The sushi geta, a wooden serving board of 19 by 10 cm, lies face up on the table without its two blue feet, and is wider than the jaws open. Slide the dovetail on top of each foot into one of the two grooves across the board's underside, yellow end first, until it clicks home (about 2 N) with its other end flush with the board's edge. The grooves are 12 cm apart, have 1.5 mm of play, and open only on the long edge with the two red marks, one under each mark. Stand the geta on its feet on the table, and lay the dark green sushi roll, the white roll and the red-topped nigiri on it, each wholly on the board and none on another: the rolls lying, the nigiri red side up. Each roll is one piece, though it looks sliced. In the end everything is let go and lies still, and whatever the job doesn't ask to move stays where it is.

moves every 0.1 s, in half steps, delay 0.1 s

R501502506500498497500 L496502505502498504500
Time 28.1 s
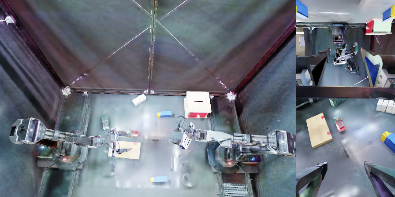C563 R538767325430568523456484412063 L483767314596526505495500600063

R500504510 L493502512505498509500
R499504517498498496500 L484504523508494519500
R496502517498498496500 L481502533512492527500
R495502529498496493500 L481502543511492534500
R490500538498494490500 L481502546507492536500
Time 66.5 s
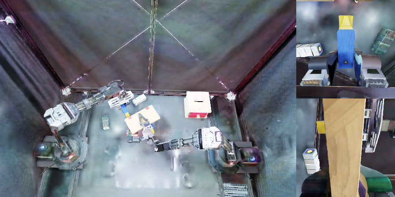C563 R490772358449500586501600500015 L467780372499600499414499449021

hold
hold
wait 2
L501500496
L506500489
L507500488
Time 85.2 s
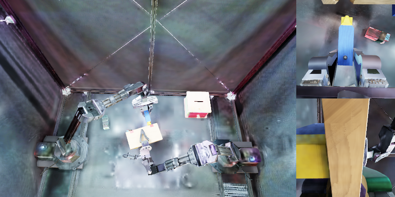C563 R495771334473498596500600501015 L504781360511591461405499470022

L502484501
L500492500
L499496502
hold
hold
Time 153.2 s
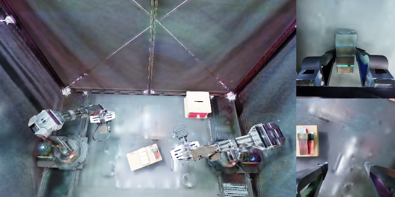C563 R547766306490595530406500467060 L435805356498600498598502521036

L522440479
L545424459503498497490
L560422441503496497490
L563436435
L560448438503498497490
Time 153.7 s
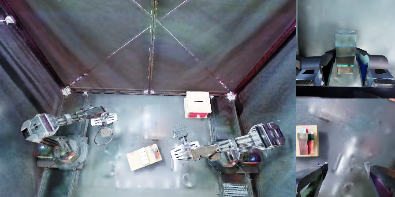C563 R547766306490595530406500467060 L443793345497600498597503524036

L556454443
L542466464
L543470463501498496490
L548468456501496496490
L556466443
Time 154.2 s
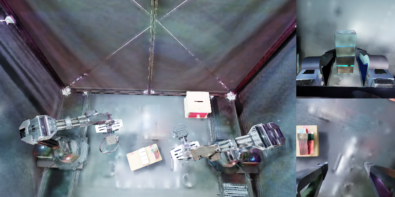C563 R547766306490595530406500467060 L451787335497600499596503527036

L544476458
L544480458500498497490
L550478453501494496490
L559474439
L543480455
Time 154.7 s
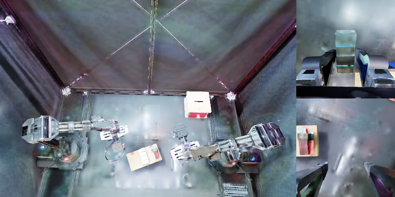C563 R547766306490595530406500467060 L460783323498600499596503529036

L545482457500498497490
L550482450
L558480437500496497490
L545482454
L545484454
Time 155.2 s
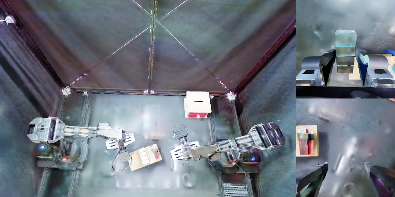C563 R547766306490595530406500467060 L469781312497600499595503530036

L553482450499496494490
L561482436
L544484451
L542490457498498496490
L545494459
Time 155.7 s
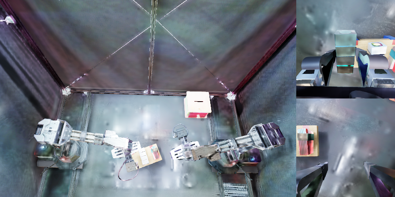C563 R547766306490595530406500467060 L477781302497600500595503532036

L545496457
L536494465
L525502479
L521508486
L519510489
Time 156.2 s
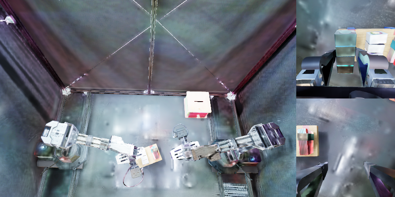C563 R547766306490595530406500467060 L482783296497600499594503533036

L516508490
L515506491
L512500494
L509502495
L507506495
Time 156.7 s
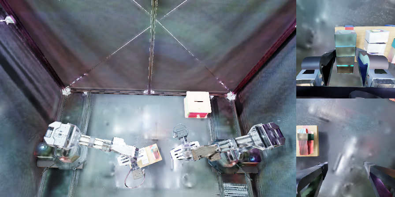C563 R547766306490595530406500467060 L483786295498600499594503533036

L505508497
L503506497
L503500497
L503496497
L503494497
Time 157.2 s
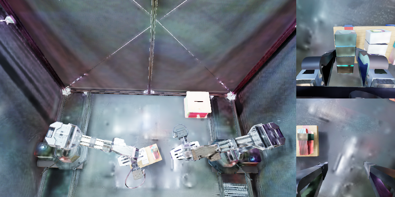C563 R547766306490595530406500467060 L484788294498600499594502533036

L505494497
L503494497
L503494500
L503494500
L503494500
L503496500
L503494500
L503496500
L503496500
L503496500
L503496500
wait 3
L501508498
L501516496500498500490
L501520496
L496526499
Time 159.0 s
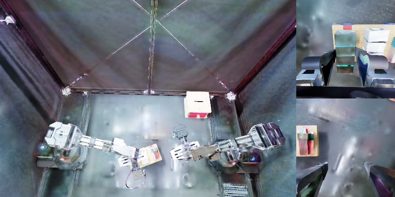C563 R547766306490595530406500467060 L485788294501600499594500534036

L493526502
L490524502502500507490
L488520503502500507490
L489518504
L489518504501500506514
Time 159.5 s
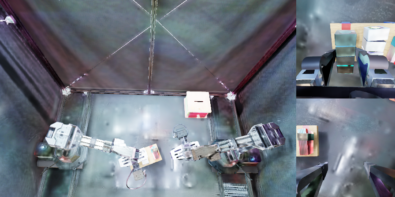C563 R547766306490595530406500467060 L485789293501600498594499534036

L489518504501500506511
L492502501502500504507
L495486503
L490452502
L492420501
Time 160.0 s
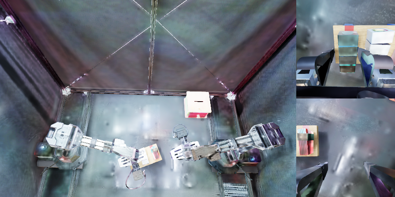C563 R547766306490595530406500467060 L483789294497600499594503534047

L475398503
L457394506
L438420507498500496507
L427448511498500499507
L420468513
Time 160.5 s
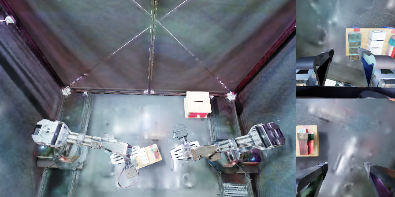C563 R547766306490595530406500467060 L473771295499600499594502534053

L445482507
L451488507500500500508
L451492507500500500508
L450492508
L457492506
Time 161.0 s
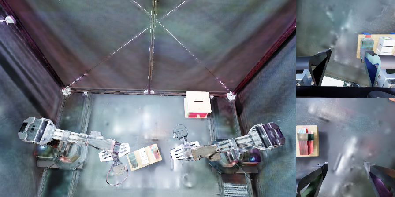C563 R547766306490595530406500467060 L461767297499600499594501534060

L463496504
L472498503
L476500504
L479500504
L480500502
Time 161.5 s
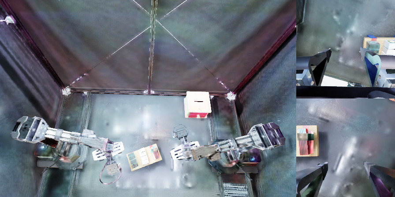C563 R547766306490595530406500467060 L455766298499600499594501534060

L482500503
L482500503
L486500502
L492502501
L496504502
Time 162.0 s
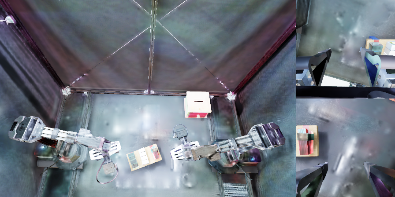C563 R547766306490595530406500467060 L452765299500600499594501534060

L497504500
L497504500
L497504500
hold
hold
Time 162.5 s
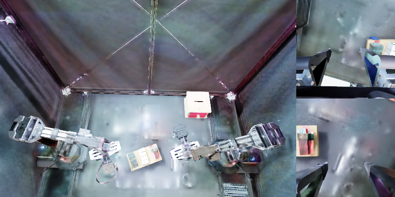C563 R547766306490595530406500467060 L452766299499600499594501534060

hold
hold
hold
hold
hold
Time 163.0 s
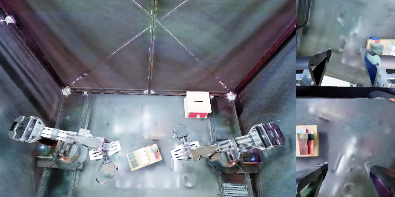C563 R547766306490595530406500467060 L452766299499600499594501534060

hold
hold
hold
hold
hold
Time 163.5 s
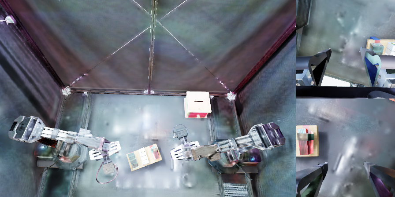C563 R547766306490595530406500467060 L452766299499600499594501534060

done
